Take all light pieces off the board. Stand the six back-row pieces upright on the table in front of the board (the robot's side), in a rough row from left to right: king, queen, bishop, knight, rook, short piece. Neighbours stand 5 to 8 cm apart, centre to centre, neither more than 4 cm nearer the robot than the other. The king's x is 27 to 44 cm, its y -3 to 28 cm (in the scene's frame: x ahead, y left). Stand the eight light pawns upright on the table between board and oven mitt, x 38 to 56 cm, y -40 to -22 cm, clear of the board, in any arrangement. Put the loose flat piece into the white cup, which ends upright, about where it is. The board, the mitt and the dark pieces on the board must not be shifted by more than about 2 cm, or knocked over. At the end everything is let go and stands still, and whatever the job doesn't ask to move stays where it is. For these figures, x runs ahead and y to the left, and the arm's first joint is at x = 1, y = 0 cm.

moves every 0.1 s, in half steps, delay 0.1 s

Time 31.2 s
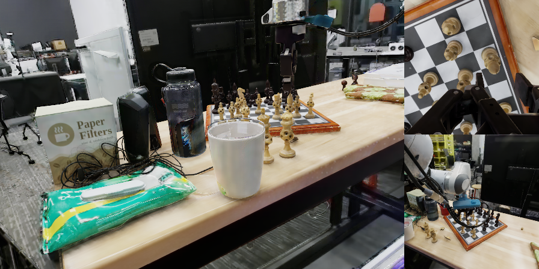C519 R558538438499600501459501409043e618430342

hold
R501500494
R501500494
R501498494
R501498494
R499498496
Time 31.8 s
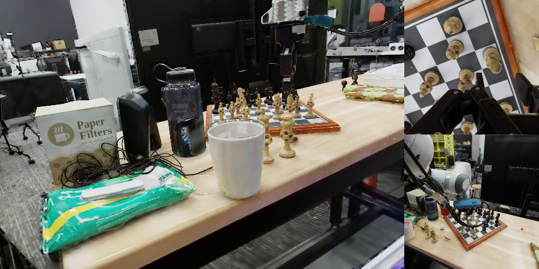C519 R558538438500600501460500408043e617430343

hold
hold
hold
hold
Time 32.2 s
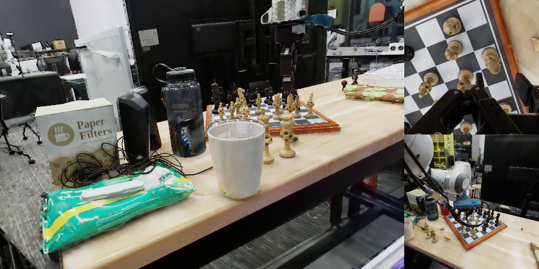C519 R558538438500600500460500408043e617430343

hold
R502522499
R502542499
R500562497
R499570498
R497568502
R497558502
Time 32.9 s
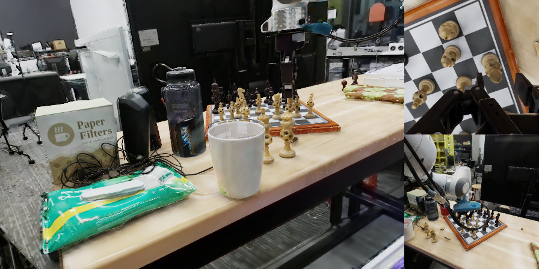C519 R559544437501600498460499408043e615430345

R495538504
R495530504504502505500
R495526504504502505500
R497528502504500505500
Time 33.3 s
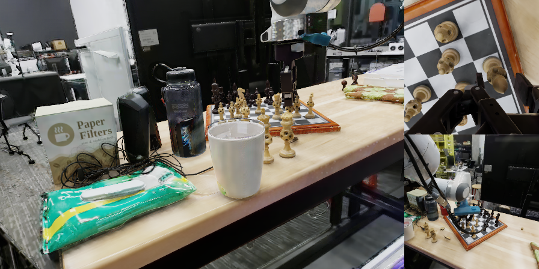C519 R559549437502600498460499408043e613430348

R497530502505500506500
R496532501505500506500
R496532501505500506500
R498526501504500505500
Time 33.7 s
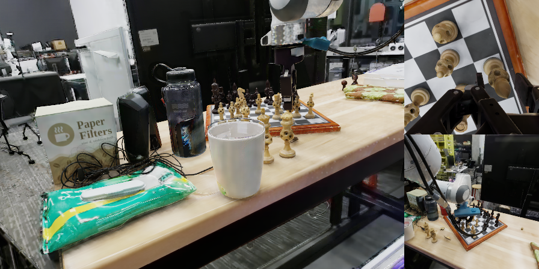C519 R558552437502600498460499409043e612430349

R498520501504500505500
R497514502504500505500
R497510502506500505500
R497510502506500505500
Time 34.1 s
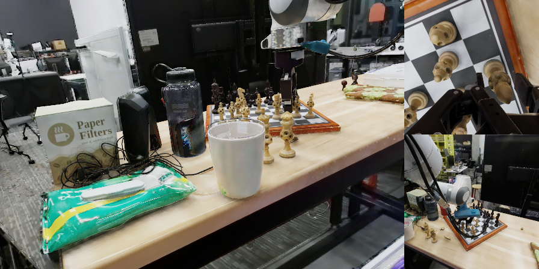C519 R559554437502600497459498409043e612431350

R497510502506500505500
R499508498
R499504498
hold
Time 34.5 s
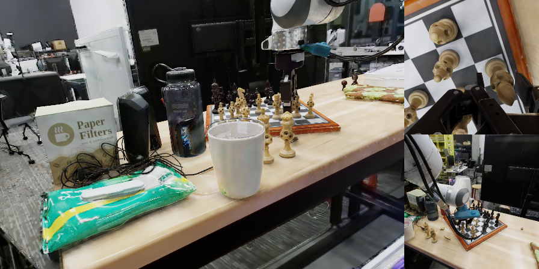C519 R558555438500600500459500409043e612431350

hold
R502496499
R502496499
R502496499
R502496499
R500496497
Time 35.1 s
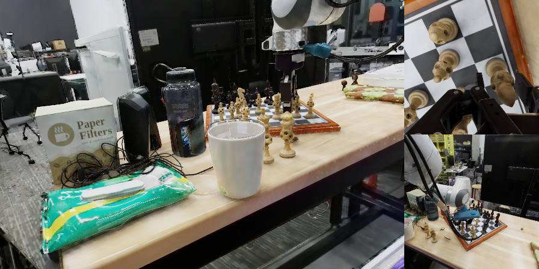C519 R558555438500600500459500409043e612431350

hold
hold
hold
hold
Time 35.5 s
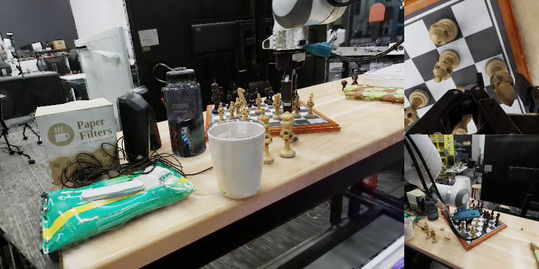C519 R558555438499600501459500409043e612431349

hold
R499502498497500500460
R499502498497500500460
R500502500499500498460
R500502500499500498471
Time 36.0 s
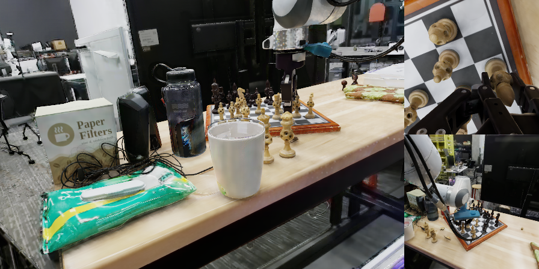C519 R558555438499600500459500409027e612431349

R500502500499500498475
R500502500499500498475
R500502500499500498475
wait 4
R501484494499498498490
R499466488499496498490
R500458463500484500490
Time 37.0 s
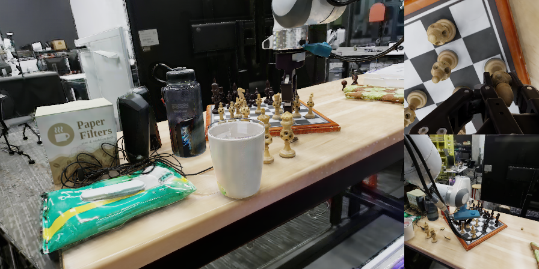C519 R558554437500600499460499408025e613430348

R500450440503474500490
R502456446504478502490
R507466430504474502490
R510474417504470502490
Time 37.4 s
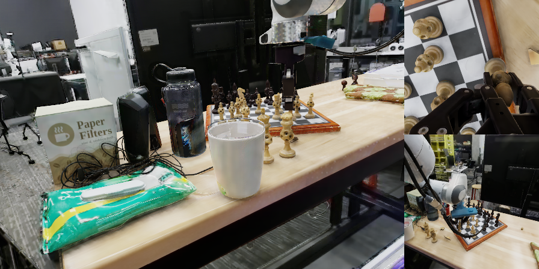C519 R557550431500600497469498405025e616430344

R512482419506470501490
R510484410507466502490
R512484406507464502490
R512486413507466502490
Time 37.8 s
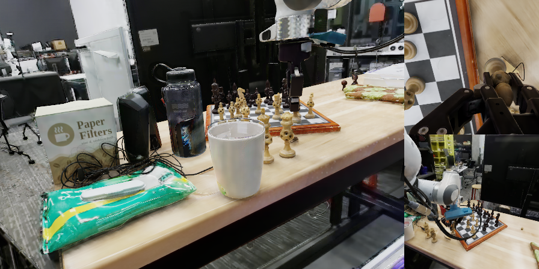C519 R556548419500600497484497401025e622430337

R512496413507466502490
R513504418507468502490
R512508429507472502490
R512520446507478502490
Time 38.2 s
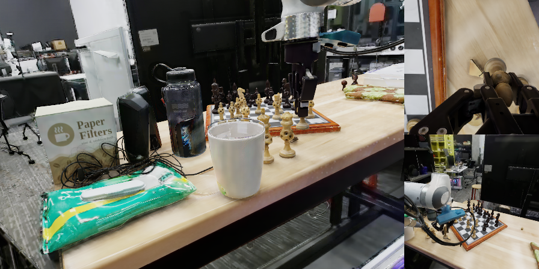C519 R556549406501600496500496400025e630432330

R511526464507484502490
R506530478507490502490
R502528489508492504490
R498520497509494506490
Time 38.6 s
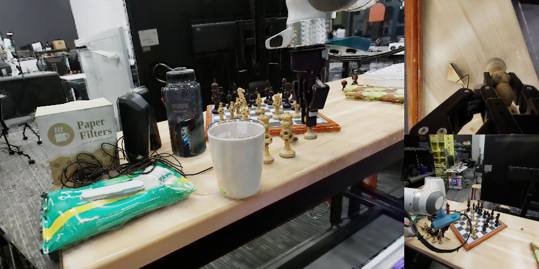C519 R558553398502600495509495400025e633433327

R495518504509496506490
R496518508509498506490
R496520511509498506490
R496522511508498504490
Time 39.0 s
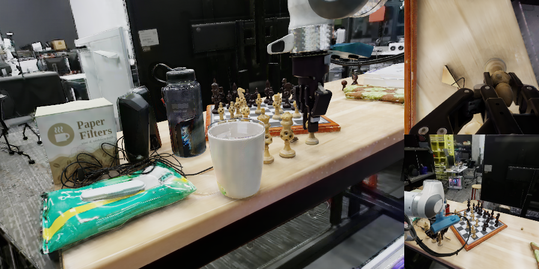C519 R558555397502600496510496401025e633433327

R496524511508498504490
R494522512508498504490
R494516512508498504490
R494510512508498504490
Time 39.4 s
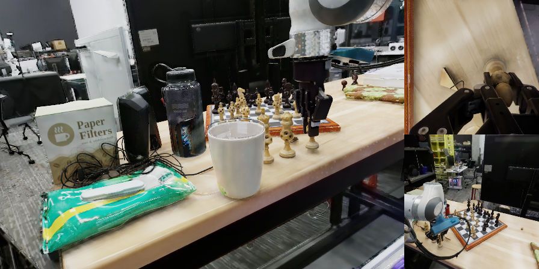C519 R558558397501600496510496401025e632433328

R494506512508498504490
R494504512508498504490
R494504512508498504490
R496504511507500502490
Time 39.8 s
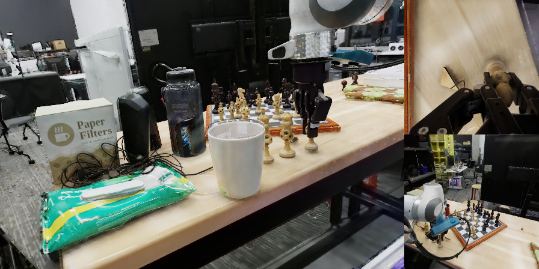C519 R558558398500600498510498401025e632433328

R499504508
R503502508
R505500506
R505500506
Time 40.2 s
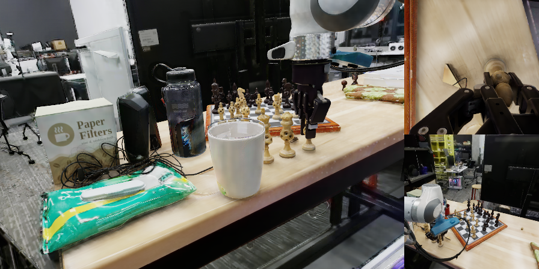C519 R557559398499600500511500401025e631433328

R502500503
hold
hold
hold
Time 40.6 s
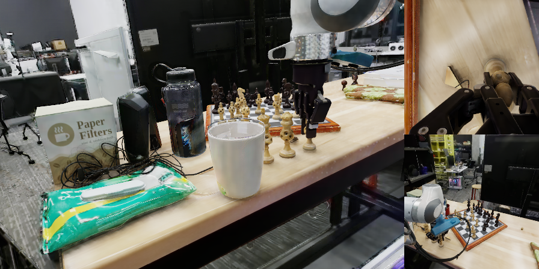C519 R558559399500600500511500401025e631433328

R500502500500500500514
R500506500500500500514
R500506500500500500514
R500504500499500498507
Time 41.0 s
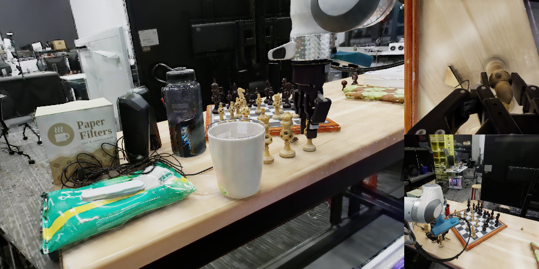C519 R558559399500600500511500401039e631432328

hold
hold
R498476501
R498454501
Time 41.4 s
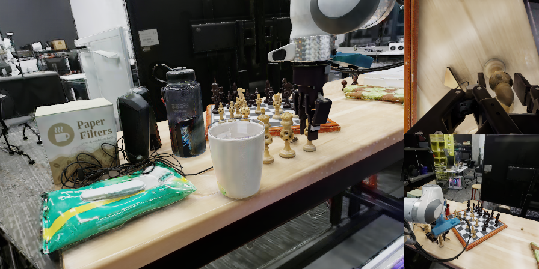C519 R558560399500600500511500401039e631433328

R496418505
R499388506
R494364525498502501500
R490352543498504501500
